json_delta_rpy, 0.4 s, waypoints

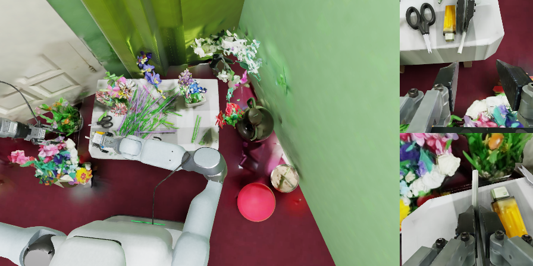R 391 287 11, 11 73 -67, 99 -14 1, 6. L 375 399 111, 0 -67 -74, -100 0 0, 39. Camera 267 -216 1441, 15 2 -99, 11 -99 0

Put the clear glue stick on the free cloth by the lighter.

{"right": {"position": {"x": 0.4, "y": 0.3, "z": 1.9}, "rotation": {"roll": 0.3, "pitch": 0.0, "yaw": -0.4}, "grip": 0.21}, "left": {"position": {"x": -0.3, "y": 0.0, "z": -0.1}, "rotation": {"roll": 0.0, "pitch": -0.1, "yaw": 0.0}}}
